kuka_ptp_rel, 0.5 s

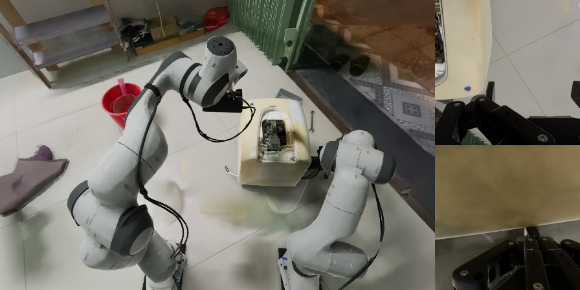R joints -12 43 -16 -117 79 97 15, 522 -334 14, 27 89 -36, 96 -26 9, 1. L joints -43 -11 12 -100 10 102 -31, 494 61 515, 26 0 -96, 1 100 1, 88. Camera -111 41 1218, 52 4 -86, 4 -100 -2

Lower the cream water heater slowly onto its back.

R: PTP_REL {A1 0.32, A2 -0.40, A3 0.56, A4 -0.91, A5 0.50, A6 0.74, A7 -0.27}
R: GRIP(0.3)
